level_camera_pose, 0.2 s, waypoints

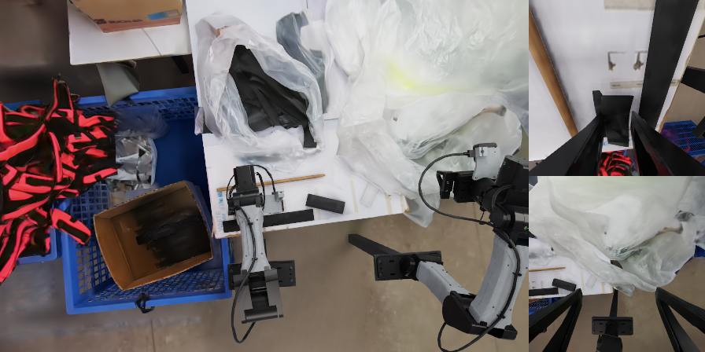R 481 957 45, -6 90 42, 100 3 7, 98. L -37 1228 -44, -1 100 -8, 13 -8 -99, 36. Camera 2019, 1 100 4, 100 -1 0
R620739261494590542600503507098 L491807239499600492513492401036

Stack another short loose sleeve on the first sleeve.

L491804241500600498513498401033
